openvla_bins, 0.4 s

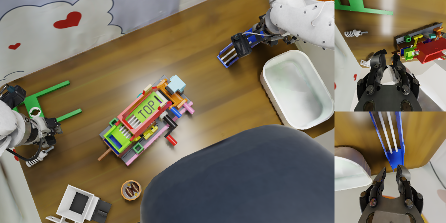R 307 -245 1017, 2 1 100, -38 -92 1, 29. L -297 54 837, 21 9 97, 83 -55 -13, 16. Camera 1030, 0 -21 -98

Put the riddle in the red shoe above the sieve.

135 127 135 129 134 105 62 128 128 128 128 128 128 34
